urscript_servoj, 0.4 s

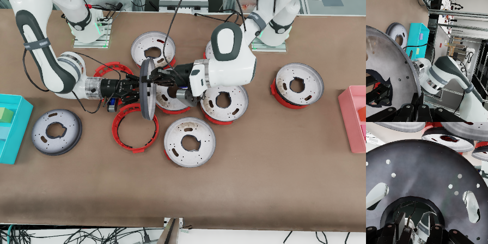R joints 10 18 7 -129 103 101 21, 481 -117 283, 1 100 0, -99 1 -16, 39. L joints -18 25 -26 -95 -82 136 10, 504 -103 399, -6 -95 -30, 16 -31 94, 5. Camera 881 24 1056, -33 0 -95, -1 100 0
servoj([0.1755, 0.3091, 0.1215, -2.2560, 1.7998, 1.7713, 0.3718]) # right
rq_move(140) # right
servoj([-0.3128, 0.4299, -0.4571, -1.6666, -1.4229, 2.3798, 0.1774]) # left
rq_move(241) # left

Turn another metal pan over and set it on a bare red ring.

servoj([0.1757, 0.3076, 0.1213, -2.2567, 1.8000, 1.7713, 0.3648]) # right
rq_move(214) # right
servoj([-0.3097, 0.4225, -0.4583, -1.6749, -1.4226, 2.3810, 0.1696]) # left
rq_move(255) # left
